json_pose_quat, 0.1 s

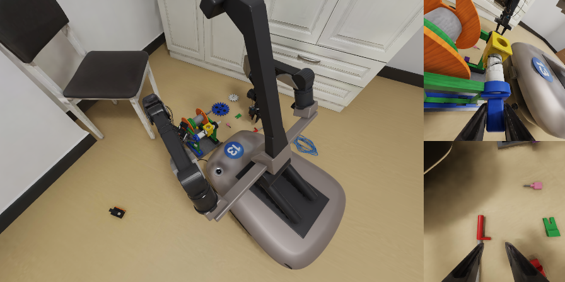R 165 -340 86, -6 16 -99, 98 -20 -9, 33. L 287 114 188, -46 -51 -72, -86 6 51, 22. Camera -182 429 1061, 38 -38 -85, -71 -71 0
{"right": {"position": [0.165, -0.340, 0.086], "rotation": [0.078, -0.775, -0.626, -0.028], "gripper": 0.033}, "left": {"position": [0.287, 0.114, 0.188], "rotation": [0.373, 0.685, -0.626, 0.001], "gripper": 0.022}}

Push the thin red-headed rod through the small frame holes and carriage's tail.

{"right": {"position": [0.140, -0.364, 0.081], "rotation": [0.077, -0.783, -0.618, 0.005], "gripper": 0.032}, "left": {"gripper": 0.018}}
